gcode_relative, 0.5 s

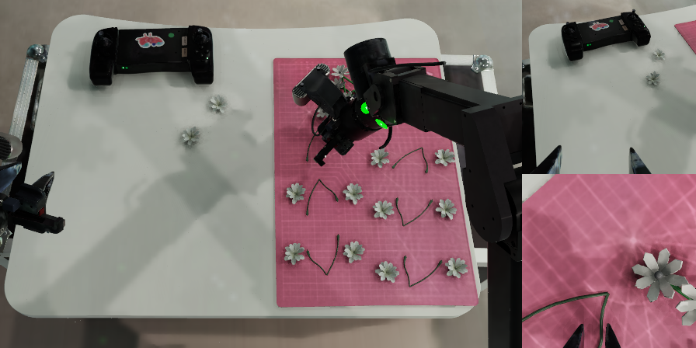R 453 -138 18, 23 28 -93, 75 -67 -1, 13. L 298 267 208, 80 -26 -54, -30 -95 1, 42. Camera 0 -4 845, 42 -2 -91, -2 -100 1

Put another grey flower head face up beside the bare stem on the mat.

T1 G91 G1 X-7.9 Y113.0 Z40.0 A4.0 B-3.4 C-3.6 S43.4
T2 G91 G1 X0.0 Y0.0 Z0.0 A0.0 B0.0 C0.0 S43.3
